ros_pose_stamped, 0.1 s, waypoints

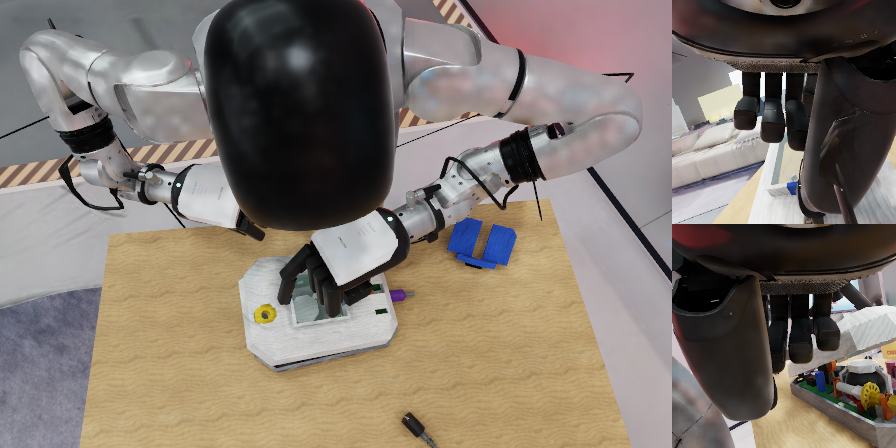R -12 -62 274, -10 60 -80, 34 77 54, 25, tips 5 95 210, -10 165 199, -14 78 131, -32 80 122, -51 87 115. L 154 -10 308, 2 -35 -93, -7 93 -35, 84, tips -47 -63 182, -70 -205 179, -50 -79 119, -66 -79 108, -83 -84 96. Camera 295 -6 895, -39 5 -92, 13 99 0
right_pose: {position: {x: -0.0125, y: -0.0615, z: 0.2744}, orientation: {x: -0.149, y: -0.936, z: -0.303, w: 0.101}}
right_gripper: {position: 0.0245}
right_thumb: {thumb_x: 0.0048, thumb_y: 0.0951, thumb_z: 0.2098}
right_index: {index_x: -0.0097, index_y: 0.1655, index_z: 0.1993}
right_middle: {middle_x: -0.0142, middle_y: 0.0781, middle_z: 0.1308}
right_ring: {ring_x: -0.0318, ring_y: 0.0797, ring_z: 0.1222}
right_little: {little_x: -0.0514, little_y: 0.0873, little_z: 0.1153}
left_pose: {position: {x: 0.1536, y: -0.0097, z: 0.3082}, orientation: {x: -0.038, y: 0.983, z: -0.180, w: 0.002}}
left_gripper: {position: 0.0843}
left_thumb: {thumb_x: -0.0473, thumb_y: -0.0632, thumb_z: 0.1824}
left_index: {index_x: -0.0701, index_y: -0.2055, index_z: 0.1792}
left_middle: {middle_x: -0.0496, middle_y: -0.0790, middle_z: 0.1189}
left_ring: {ring_x: -0.0656, ring_y: -0.0786, ring_z: 0.1081}
left_little: {little_x: -0.0834, little_y: -0.0836, little_z: 0.0960}

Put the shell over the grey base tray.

right_pose: {position: {x: -0.0124, y: -0.0615, z: 0.2745}, orientation: {x: -0.147, y: -0.936, z: -0.303, w: 0.101}}
right_gripper: {position: 0.0305}
right_thumb: {thumb_x: 0.0048, thumb_y: 0.0956, thumb_z: 0.2098}
right_index: {index_x: -0.0096, index_y: 0.1640, index_z: 0.1992}
right_middle: {middle_x: -0.0142, middle_y: 0.0781, middle_z: 0.1307}
right_ring: {ring_x: -0.0317, ring_y: 0.0797, ring_z: 0.1219}
left_pose: {position: {x: 0.1544, y: -0.0085, z: 0.3068}, orientation: {x: -0.039, y: 0.983, z: -0.182, w: 0.003}}
left_gripper: {position: 0.0612}
left_thumb: {thumb_x: -0.0471, thumb_y: -0.0627, thumb_z: 0.1820}
left_index: {index_x: -0.0701, index_y: -0.2055, index_z: 0.1791}
left_ring: {ring_x: -0.0656, ring_y: -0.0786, ring_z: 0.1080}
left_little: {little_x: -0.0833, little_y: -0.0836, little_z: 0.0959}
